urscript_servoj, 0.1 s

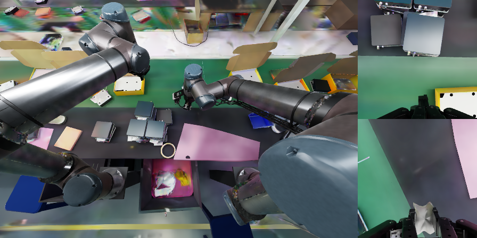R joints 112 -71 110 -129 -90 -42, 450 -57 62, 0 0 -100, -91 42 0, 28. L joints 60 -78 94 -106 -90 -30, 556 217 216, 0 0 -100, 0 100 0, 0. Camera 82 4 753, 37 0 -93, 0 -100 0
servoj([1.9625, -1.2375, 1.9212, -2.2460, -1.5744, -0.7320]) # right
rq_move(175) # right
servoj([1.0499, -1.3568, 1.6391, -1.8415, -1.5749, -0.5155]) # left
rq_move(255) # left

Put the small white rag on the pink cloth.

servoj([2.0397, -1.4485, 2.2019, -2.3152, -1.5709, -0.3303]) # right
rq_move(254) # right
